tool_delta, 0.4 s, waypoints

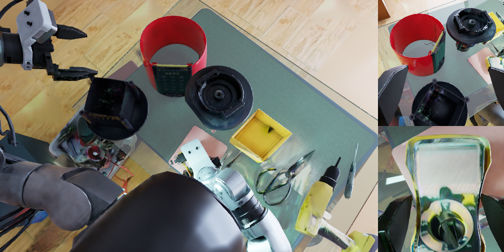R 26 712 85, -17 93 33, 89 0 46, 66. L -197 433 267, 78 57 27, 34 -2 -94, 82. Camera 765, 0 96 27, 100 0 0

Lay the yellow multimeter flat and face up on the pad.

R505511531500500499459 L500500500
